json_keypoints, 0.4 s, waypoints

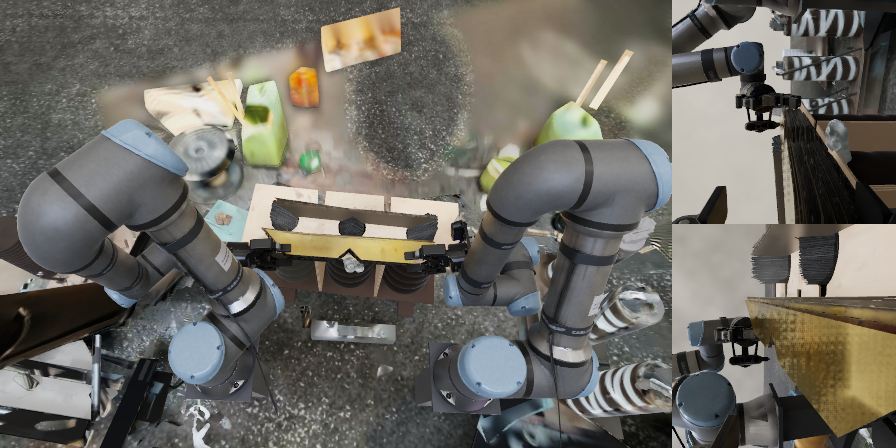R 275 -158 71, -5 97 -23, 0 -23 -97, 88. L 280 146 77, 8 -99 -7, -4 7 -100, 87. Camera -122 1 1061, 45 3 -89, 5 -100 -1
{"right": {"points": [281.6, -274.9, 98.0, 275.3, -146.0, 123.3, 275.3, -170.3, 18.5]}, "left": {"points": [270.4, 265.5, 85.7, 277.6, 149.9, 23.7, 282.4, 142.5, 130.4]}}

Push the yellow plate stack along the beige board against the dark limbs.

{"right": {"points": [281.5, -274.9, 98.1, 275.3, -146.0, 123.2, 275.3, -170.4, 18.5]}, "left": {"points": [282.7, 267.3, 86.0, 291.2, 152.2, 23.0, 295.4, 144.1, 130.2]}}
